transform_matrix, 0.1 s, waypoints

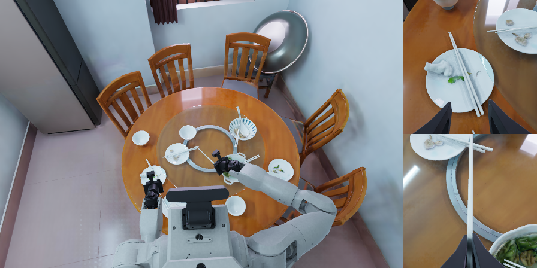R 548 -122 175, 50 43 -75, 62 -78 -3, 5. L 465 246 163, 77 9 -63, 13 -99 1, 37. Camera -82 3 1459, 56 -3 -83, -6 -100 0
right matrix: 0.597 0.624 0.505 0.548 0.451 -0.781 0.432 -0.122 0.663 -0.030 -0.748 0.175; gripper: 0.005
left matrix: 0.622 0.127 0.773 0.465 0.088 -0.992 0.093 0.246 0.778 0.010 -0.628 0.163; gripper: 0.037

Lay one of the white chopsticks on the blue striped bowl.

right matrix: 0.581 0.626 0.519 0.574 0.462 -0.780 0.422 -0.149 0.669 -0.005 -0.743 0.178; gripper: 0.000
left matrix: 0.648 0.140 0.749 0.472 0.099 -0.990 0.099 0.245 0.755 0.010 -0.655 0.163; gripper: 0.038
